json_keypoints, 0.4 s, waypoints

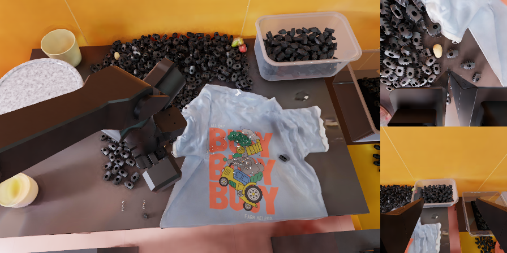R 355 -314 295, 78 0 -62, -2 -100 -2, 86. L 243 132 40, 0 1 -100, -88 -47 0, 2. Camera 65 55 564, 42 -3 -91, -6 -100 0
{"right": {"points": [260.8, -313.4, 369.3, 355.7, -260.9, 295.5, 353.8, -366.8, 293.8]}, "left": {"points": [243.5, 131.4, 160.3, 233.5, 126.9, 40.3, 252.6, 137.1, 40.2]}}

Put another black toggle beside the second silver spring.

{"right": {"points": [260.8, -313.4, 369.4, 355.7, -260.8, 295.7, 353.8, -366.8, 294.0]}, "left": {"points": [155.9, 174.9, 158.7, 151.7, 164.7, 38.8, 157.7, 183.8, 38.6]}}
